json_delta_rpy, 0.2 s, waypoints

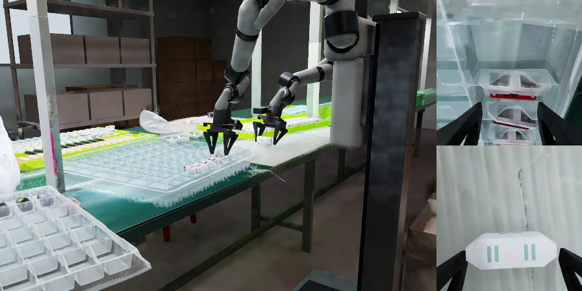R 303 22 21, 4 45 -89, 100 -9 0, 81. L 288 336 35, -1 17 -99, -99 -10 -1, 50. Camera -451 1287 304, 60 -77 -20, -79 -61 -1

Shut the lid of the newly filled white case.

{"right": {"position": {"x": -0.5, "y": 12.1, "z": 11.0}, "rotation": {"roll": -6.9, "pitch": 0.3, "yaw": 1.1}, "grip": 0.91}, "left": {"position": {"x": -1.4, "y": 0.6, "z": -3.7}, "rotation": {"roll": -0.2, "pitch": 0.3, "yaw": 0.4}, "grip": 0.60}}
